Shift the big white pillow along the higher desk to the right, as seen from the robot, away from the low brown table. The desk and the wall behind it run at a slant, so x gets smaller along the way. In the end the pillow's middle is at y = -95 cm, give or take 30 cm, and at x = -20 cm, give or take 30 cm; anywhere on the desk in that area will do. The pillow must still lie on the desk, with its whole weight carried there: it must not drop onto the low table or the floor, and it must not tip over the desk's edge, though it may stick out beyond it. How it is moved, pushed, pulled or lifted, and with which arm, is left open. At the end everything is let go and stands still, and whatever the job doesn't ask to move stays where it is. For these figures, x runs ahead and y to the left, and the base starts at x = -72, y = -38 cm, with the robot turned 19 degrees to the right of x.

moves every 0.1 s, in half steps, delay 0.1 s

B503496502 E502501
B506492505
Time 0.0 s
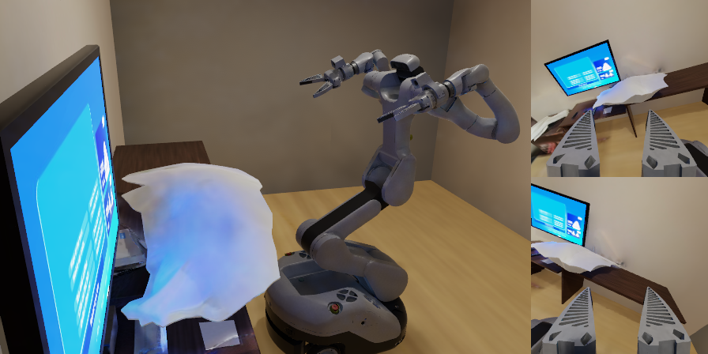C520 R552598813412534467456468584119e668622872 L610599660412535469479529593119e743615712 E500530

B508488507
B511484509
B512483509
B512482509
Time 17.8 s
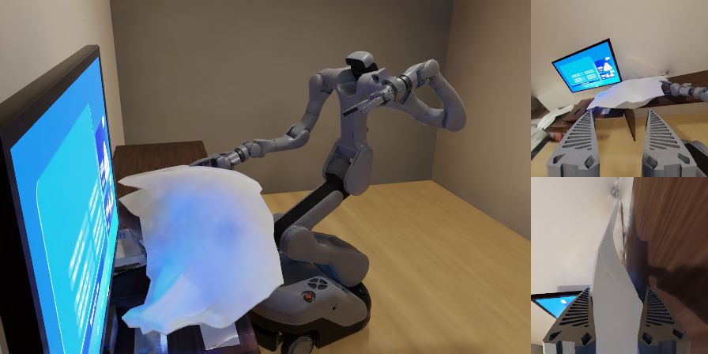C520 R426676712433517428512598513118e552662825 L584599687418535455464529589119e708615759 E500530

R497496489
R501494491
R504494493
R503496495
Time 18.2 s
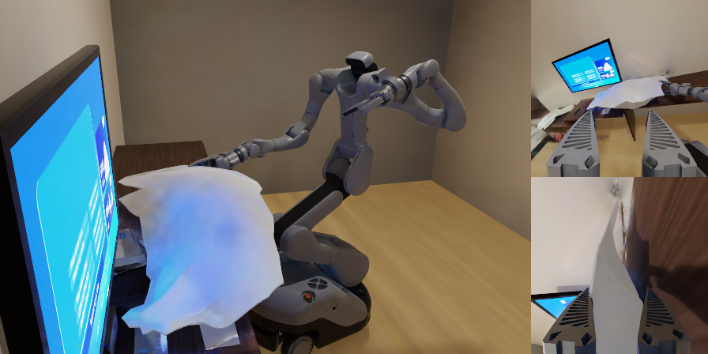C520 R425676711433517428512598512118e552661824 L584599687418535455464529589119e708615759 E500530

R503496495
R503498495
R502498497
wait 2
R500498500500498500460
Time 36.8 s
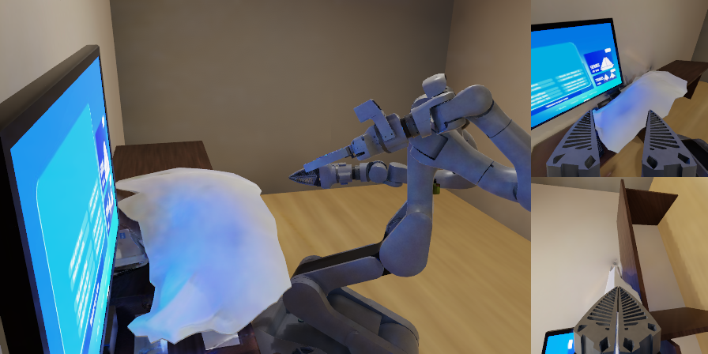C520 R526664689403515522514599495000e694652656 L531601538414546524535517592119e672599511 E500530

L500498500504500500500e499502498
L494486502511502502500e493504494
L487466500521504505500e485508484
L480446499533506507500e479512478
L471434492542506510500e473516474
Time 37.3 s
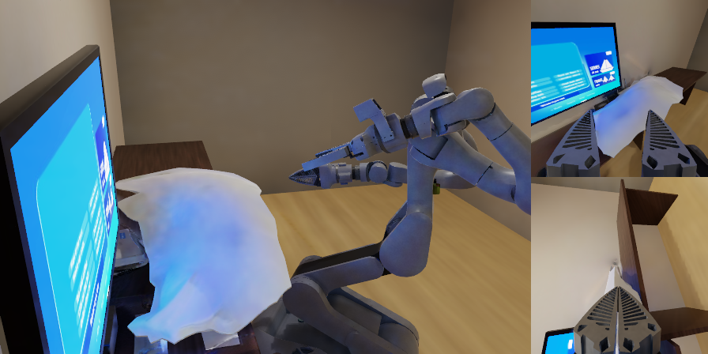C520 R526664689403515522514599495000e694652656 L529596538414540532537504593119e669601508 E500530

L463428475549504511500e467522470
L457430459555502511500e460528468
L447440439561502509500e453530466
L437460419566500505500e445530463
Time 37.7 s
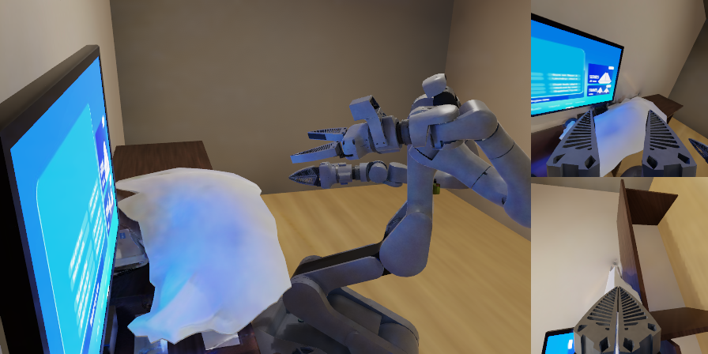C520 R526664689403515522514599495000e694652656 L520585530414520547540470587119e662606502 E500530

L426486406566498501500e442530464
L416518397566496494500e436530466
L409554393565492491500e433532470
L400592394563490485500e433532474
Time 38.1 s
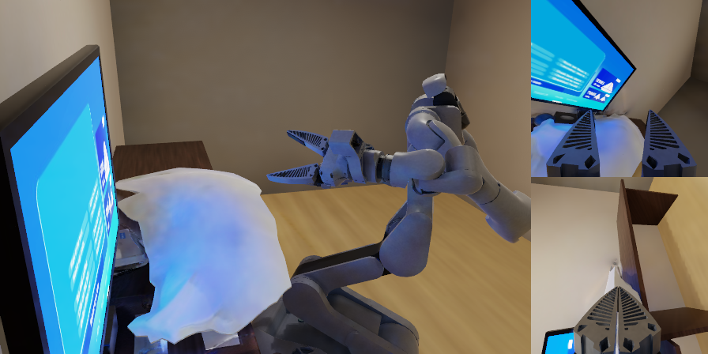C520 R526664689403515522514599495000e694652656 L506588514414503550536435567119e651611496 E500530

L401626403558488478500e430530477
L408654415552488474500e431528481
L418676430545486472500e432526485
L432688444538486471500e436524490
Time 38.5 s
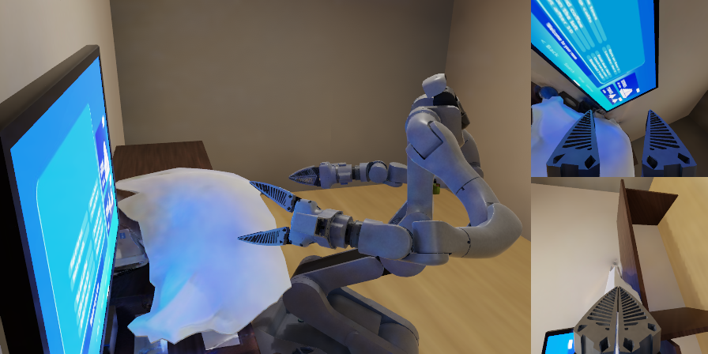C520 R526664689403515522514599495000e694652656 L485624495410501543515407533119e636618491 E500530

L449690455531486469500e440522493
L465684464525486469500e445520495
L481672473519488471500e452516499
L493650477514490474500e459512498
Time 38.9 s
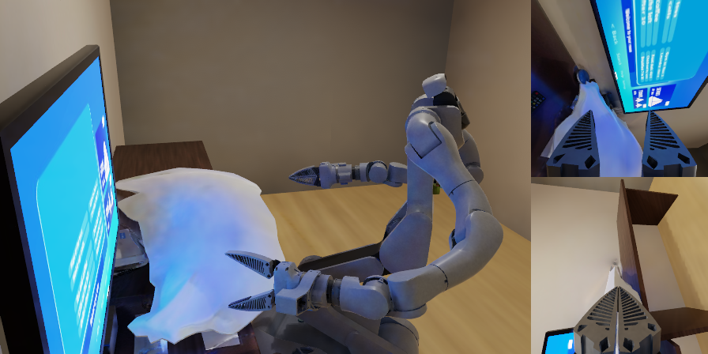C520 R526664689403515522514599495000e694652656 L478660490408513537493402516119e626621490 E500530

L499618481509492479500e466510500
L503588484505494485500e477508500
L500548489504496492500e487504500
L497516493e496500500
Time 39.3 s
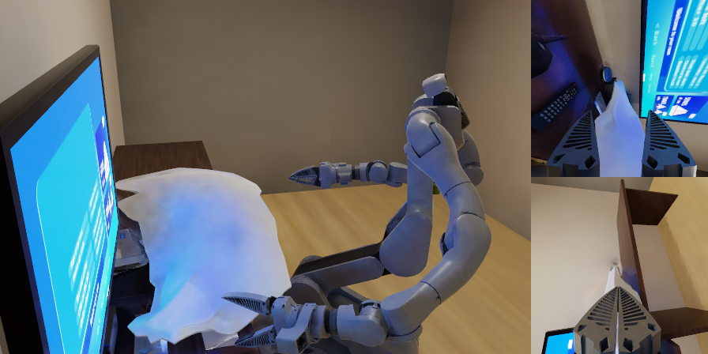C520 R526664689403515522514599495000e694652656 L479684487409524534478403509119e620623490 E500530

L496502495
L497498497
hold
hold
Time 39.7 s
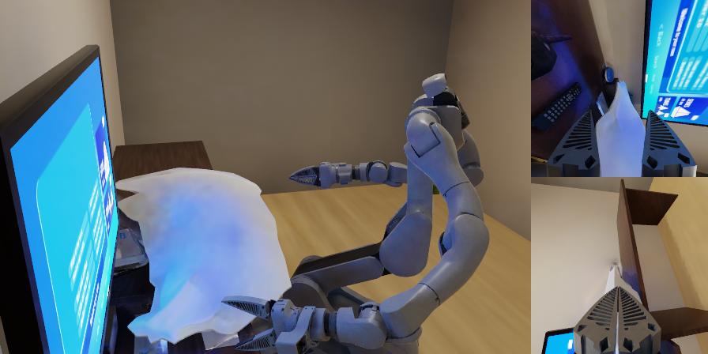C520 R526664689403515522514599495000e694652656 L479685487409524534478403508119e618624490 E500530

hold
L489504498
L479510501500498504500
L473512502
L472512500502500506500
L470510501502500506500
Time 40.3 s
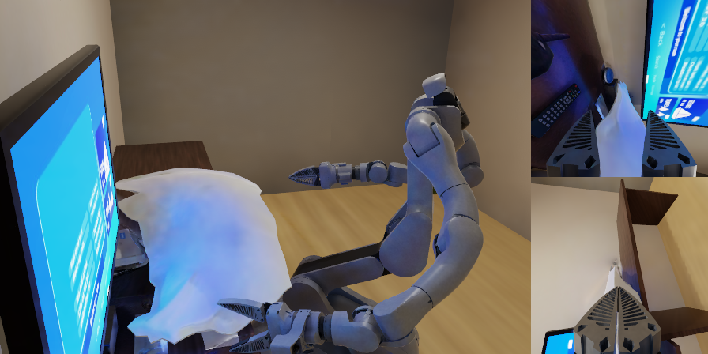C520 R526664689403515522514599495000e694652656 L474687487408521533480402508119e614626491 E500530

L471508502502500506500
L472508504
L482504503
L481502505501502504500
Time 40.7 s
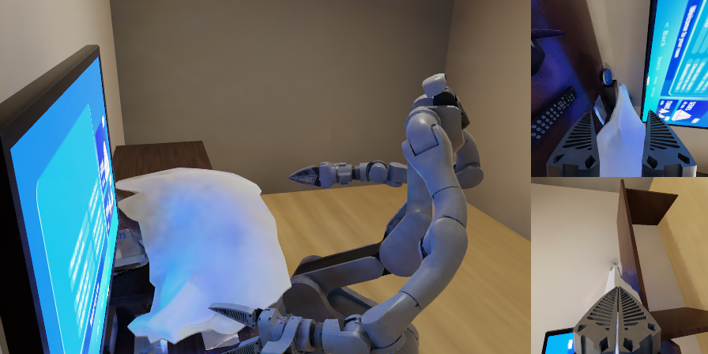C520 R526664689403515522514599495000e694652656 L469689487408518533483402507119e606627492 E500530

L478508508502502506500
L471502507
L471502507502500506500
L471504509502500506500
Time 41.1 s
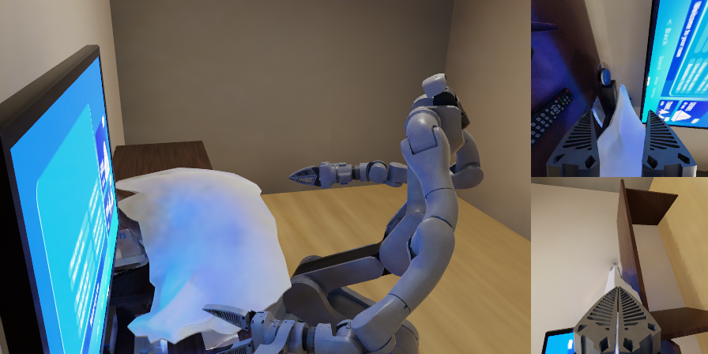C520 R526664689403515522514599495000e694652656 L465691488407516534485401506119e599628493 E500530

L471502507
L472500506502500506500
L481500507
L481496505
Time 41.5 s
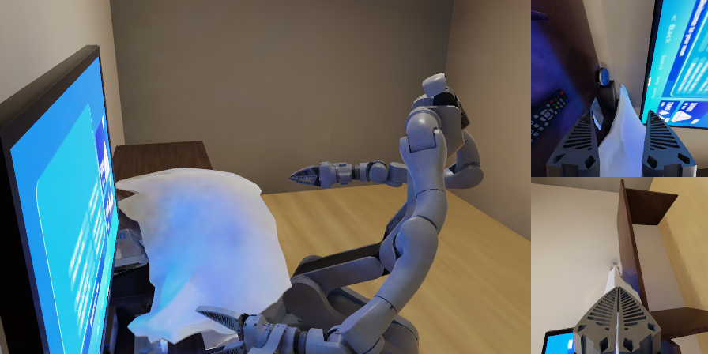C520 R526664689403515522514599495000e694652656 L460692490407512534488401505119e591628495 E500530

L482502509
L482500509
L484498508501502502500
L486502508e456492512
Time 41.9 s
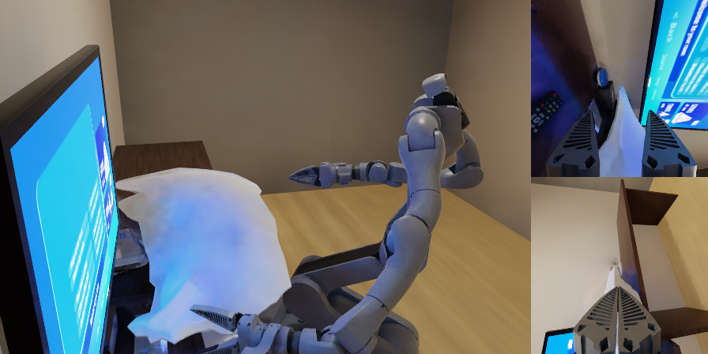C520 R526664689403515522514599495000e694652656 L457693491407512534489401505119e584628497 E500530

L482494503503500503500
L484494504
L486494503e481498507
L489496504e487498505
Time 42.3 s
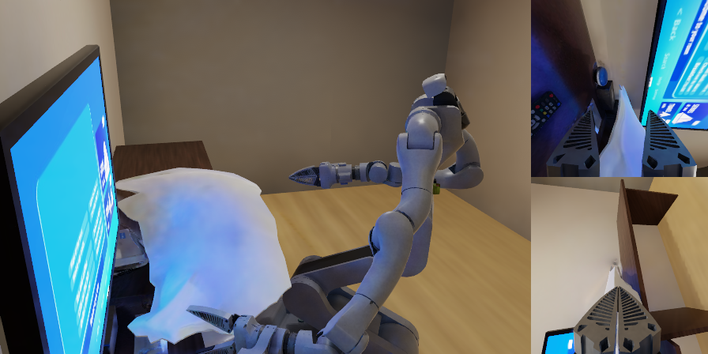C520 R526664689403515522514599495000e694652656 L454693491407511534490401505119e577626500 E500530

L488498509
L490502508
L491498505
L491500505501500502500
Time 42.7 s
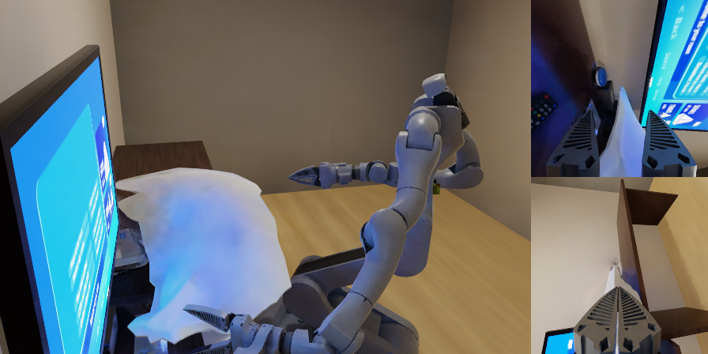C520 R526664689403515522514599495000e694652656 L452693492406510534490401504119e574625501 E500530

L493502505
L493504505
L493504503
L493506503
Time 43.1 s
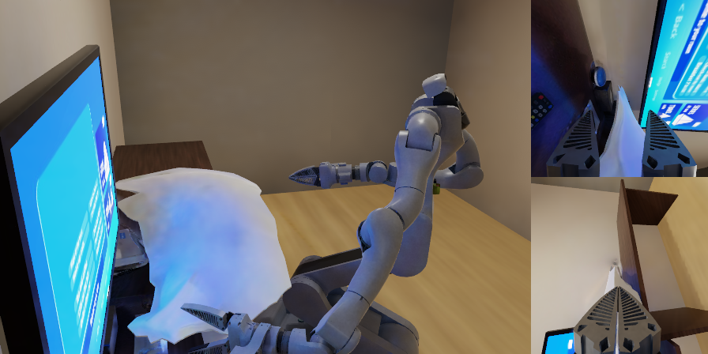C520 R526664689403515522514599495000e694652656 L450692493406509533491400504119e573625502 E500530

L493508505501502502500
L495506504
L496504501501504502495
L497502499501504502495
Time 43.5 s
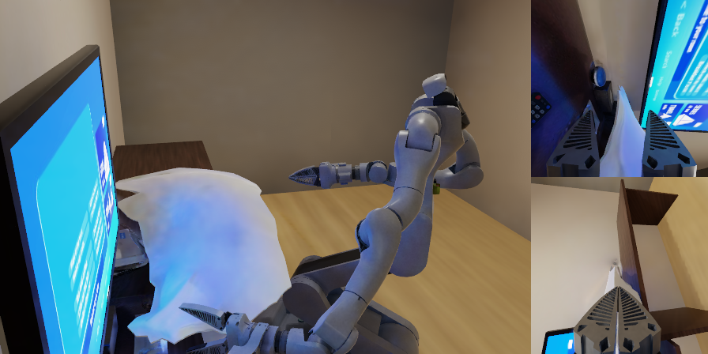C520 R526664689403515522514599495000e694652656 L450693494406509533491400504117e572625502 E500530

L499502498503502501494
L501504497503502501494
L500506500502504499494
L500504500500504500494
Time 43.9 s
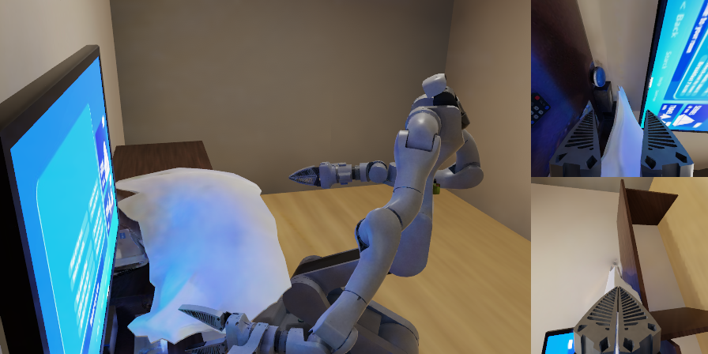C520 R526664689403515522514599495000e694652656 L449693493406509533492400504107e572625502 E500530

L499502498501504502494
L499500498503504501494
L499500498503504501494
L499500498503504501494
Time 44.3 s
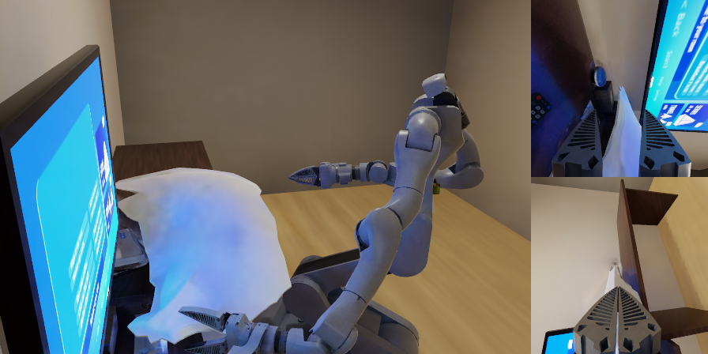C520 R526664689403515522514599495000e694652656 L450693493406510533491400504098e572625502 E500530

L499500498503504501494
L500500500503504501494
L499500498503504501494
L499500498503504501494
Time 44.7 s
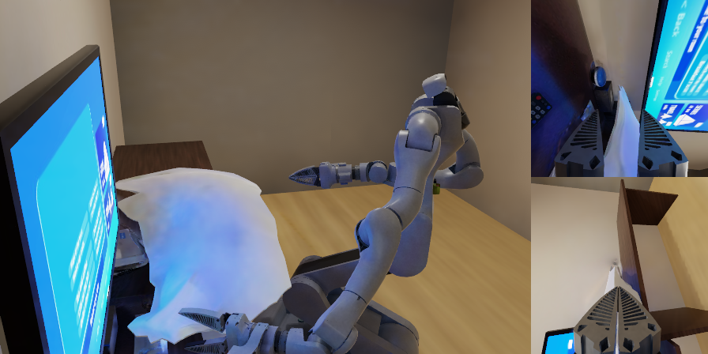C520 R526664689403515522514599495000e694652656 L450693493406510533491400504089e572625502 E500530

L499500498503504501494
L499500498503502501494
L499498498503502503494
L499500498501504504494
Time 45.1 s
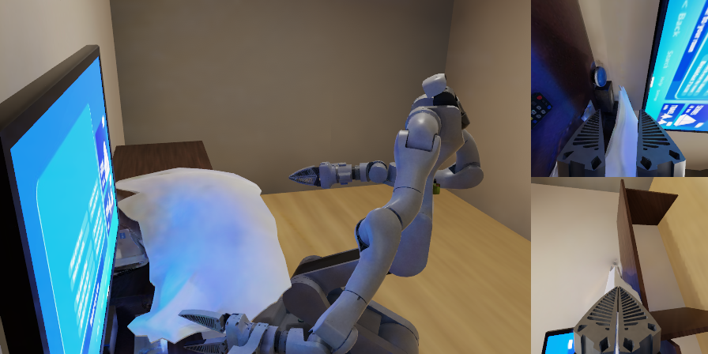C520 R526664689403515522514599495000e694652656 L450694493406510533491401504080e572625502 E500530

L499500498501504504494
L499500498501504504494
L497500499501504504494
L497498499501504504494
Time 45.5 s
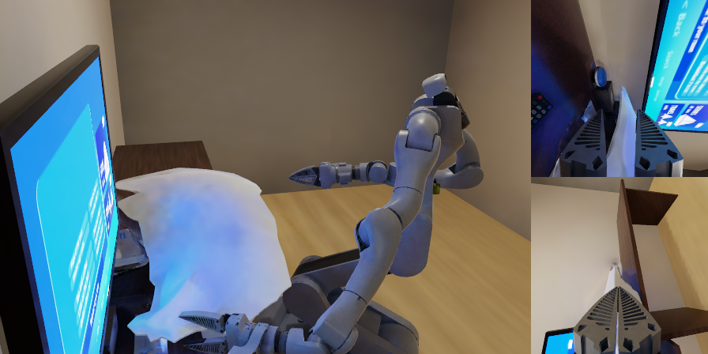C520 R526664689403515522514599495000e694652656 L450694493406510533491401504071e572625502 E500530

L497498499501504504494
L499500498501504502494
L499500498501504502494
L500500500501504502494
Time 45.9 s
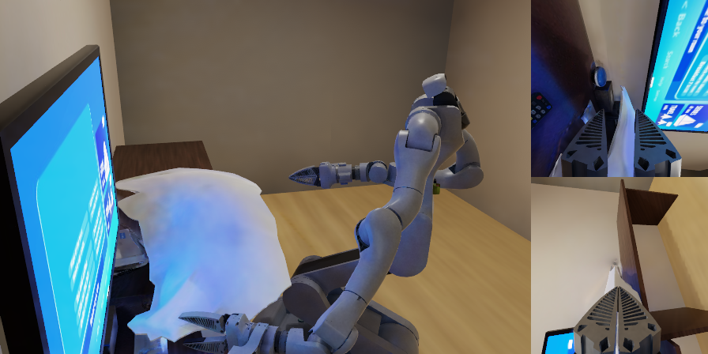C520 R526664689403515522514599495000e694652656 L450693493406510533491400504066e572625502 E500530

L500500500501504502494
L500502500501504502494
L500502500501504502494
L500502500501504502507
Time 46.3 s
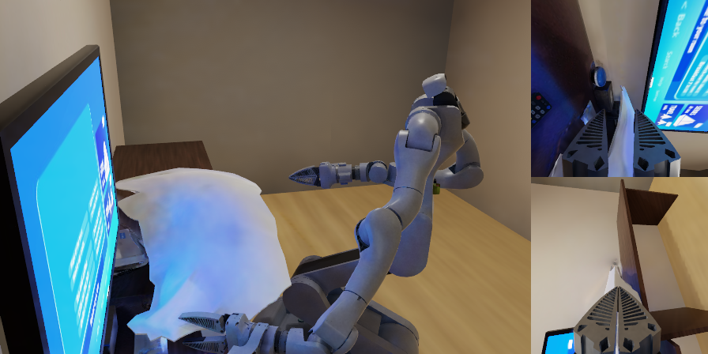C520 R526664689403515522514599495000e694652656 L450693493406510533491400504062e572625502 E500530

hold
hold
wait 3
L500500513500500500500
L500498523
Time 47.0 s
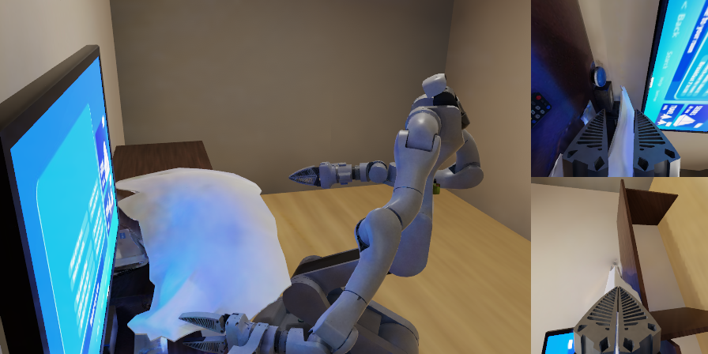C520 R526664689403515522514599495000e694652656 L449693494406510533491400504062e573626502 E500530

L495502532500502500500
L503502520497498497500
L514510520e599552491
L520520531
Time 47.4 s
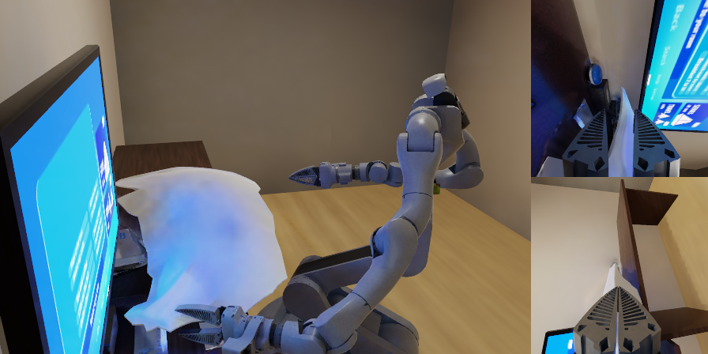C520 R526664689403515522514599495000e694652656 L447691498406508533492400503061e584633501 E500530

L509510531499500498507
L502500527
L501500525
L501498525
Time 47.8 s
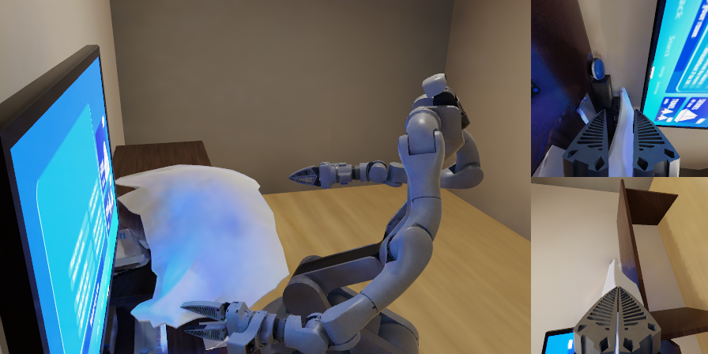C520 R526664689403515522514599495000e694652656 L449692504406510533491401504060e594639501 E500530

L499498526
L499498526500500500507
L499496526
L499496526
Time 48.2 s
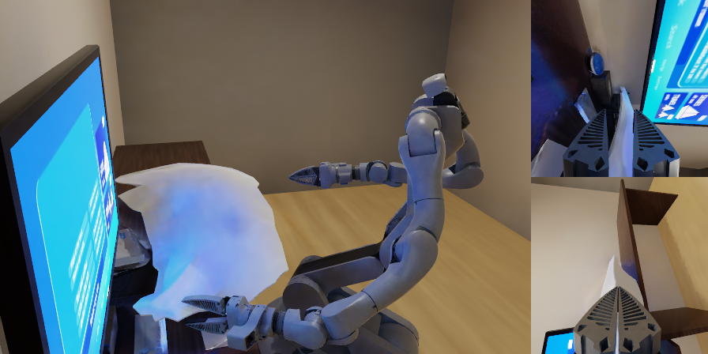C520 R526664689403515522514599495000e694652656 L449692510406510533490401504059e598642503 E500530

L499496526
L498496524
L498496524
L498496524
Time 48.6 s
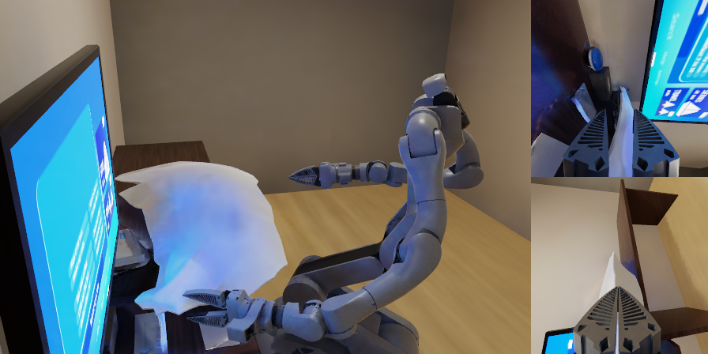C520 R526664689403515522514599495000e694652656 L449691517406510533490401504058e601645506 E500530

L499494526500498500507
L499496526
L500496528
L500498528
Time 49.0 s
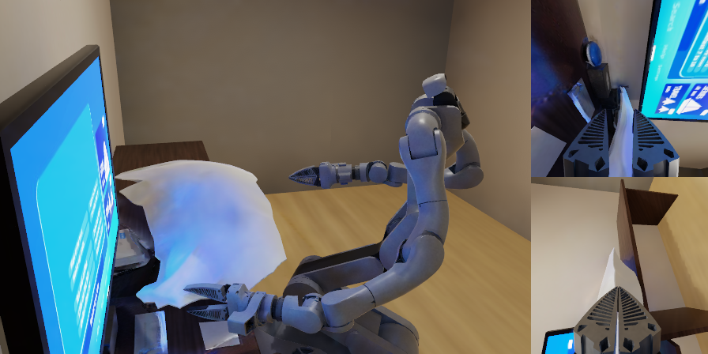C520 R526664689403515522514599495000e694652656 L448690521406510533490401504057e604648508 E500530

L498496529
L498496529
L498496529
L500498528501500502507
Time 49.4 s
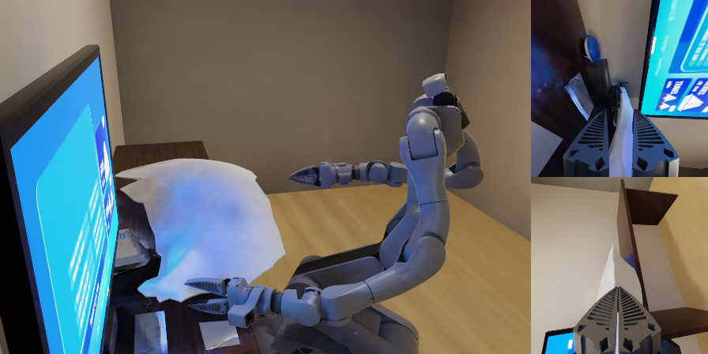C520 R526664689403515522514599495000e694652656 L448689527406510533490401504057e606650510 E500530

L499498526
L497496527
L498496529
L499498530
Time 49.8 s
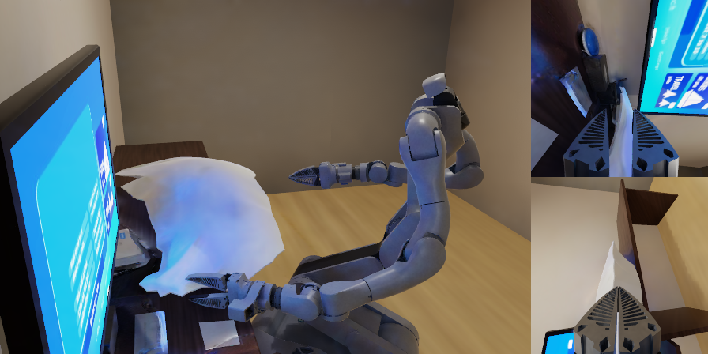C520 R526664689403515522514599495000e694652656 L448689533406509533491400503056e607652513 E500530

L498498529497500499507
L498498529
L499498526
L499500515
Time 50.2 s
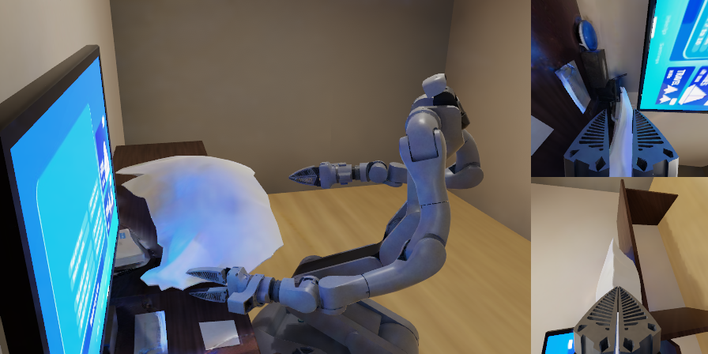C520 R526664689403515522514599495000e694652656 L447688539406510533491400504055e608654515 E500530

L500502513
L498502518
L500502522
L498500518
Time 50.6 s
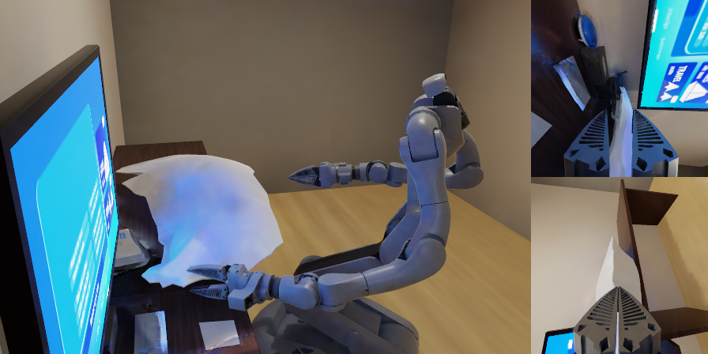C520 R526664689403515522514599495000e694652656 L447688543406510533491401504054e609655517 E500530

L497498516
L497498514
L497498514
L498498511
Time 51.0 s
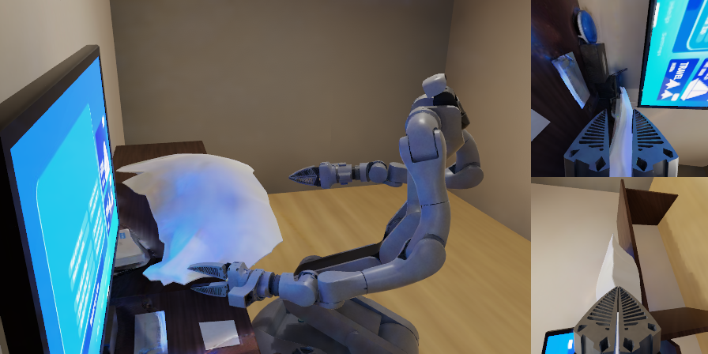C520 R526664689403515522514599495000e694652656 L447688546406510533490401504054e609656518 E500530

L498498511
L497498510
L497498510501498502507
L497498510
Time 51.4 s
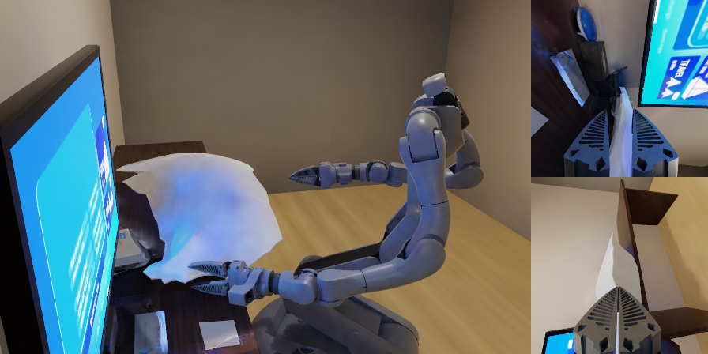C520 R526664689403515522514599495000e694652656 L447689548406510533490401504054e609656519 E500530

L497496510
L497494510
L497496510
L497498510
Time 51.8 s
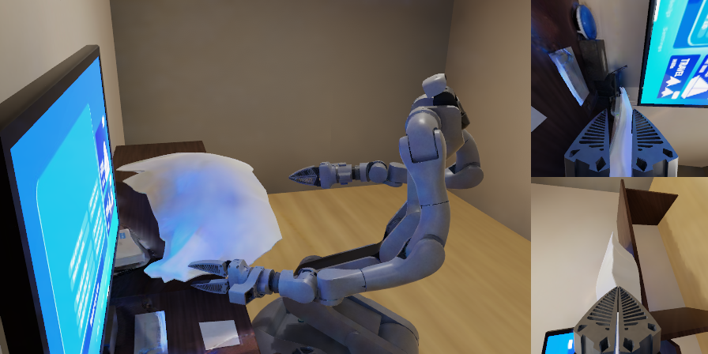C520 R526664689403515522514599495000e694652656 L447689550406510533491400503053e610657520 E500530

L497498510
L497496510
L497496510
L498498507
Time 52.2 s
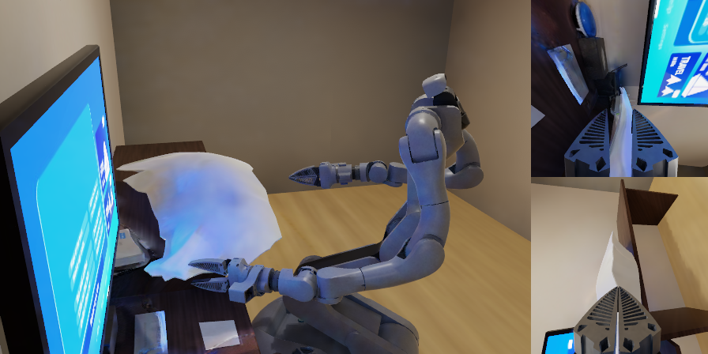C520 R526664689403515522514599495000e694652656 L447688551406510533491400503053e610657521 E500530

hold
hold
hold
hold
hold
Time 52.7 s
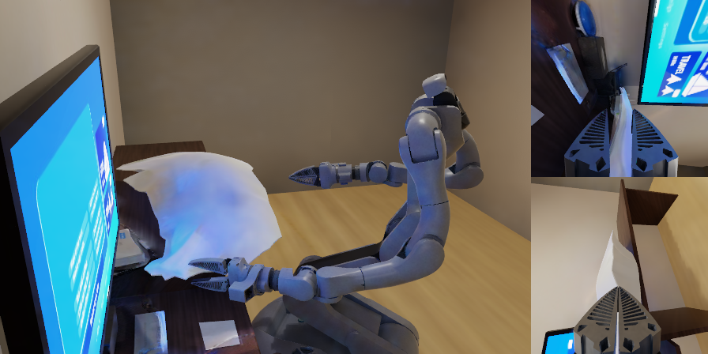C520 R526664689403515522514599495000e694652656 L447688552406510533491400503053e610658521 E500530

hold
L500498500500500500507
L498500511
L498500522
L496500529
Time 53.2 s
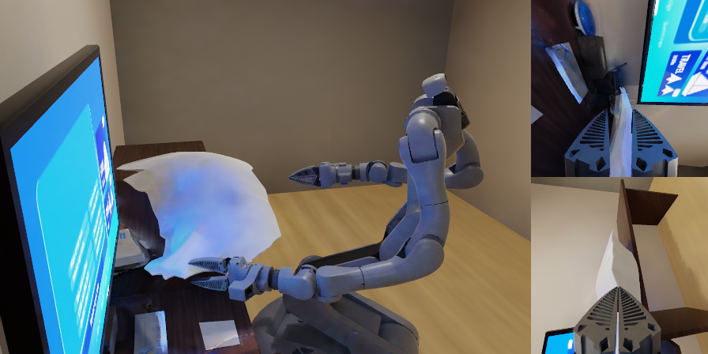C520 R526664689403515522514599495000e694652656 L447688554406510533491400504052e610658522 E500530

L496498529
L496498529
L497498527
L497500527
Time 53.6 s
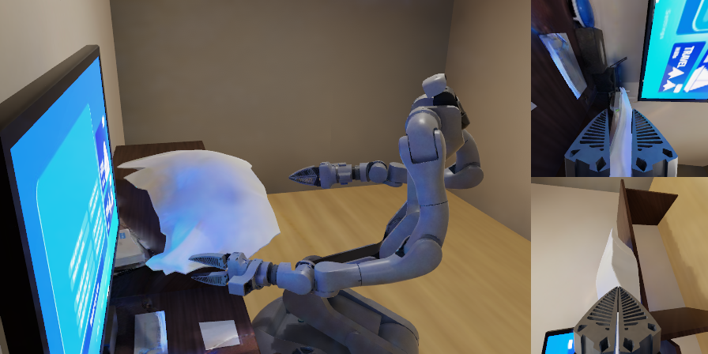C520 R526664689403515522514599495000e694652656 L446688560406510533491400504052e609659525 E500530

L498500522
L498498522
L497498525
L496500529
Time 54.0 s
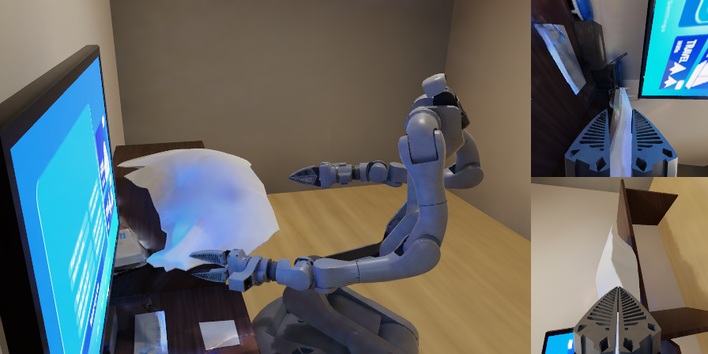C520 R526664689403515522514599495000e694652656 L446688565406510533491400504051e609661528 E500530

L496500529
L495498527
L497498527500500500507
L497498527
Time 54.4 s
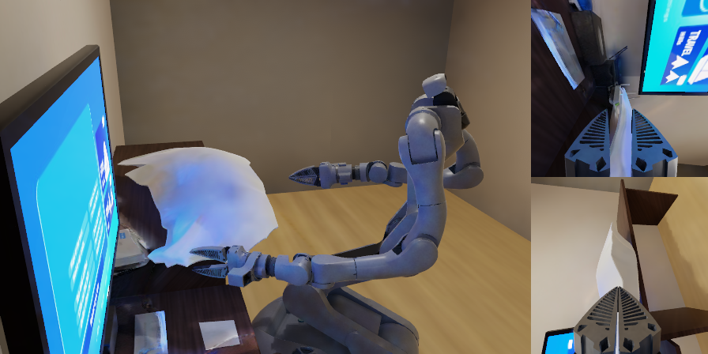C520 R526664689403515522514599495000e694652656 L445689571406510533491400504051e608662530 E500530

L498498522
L498498522
L497500525
L496500529
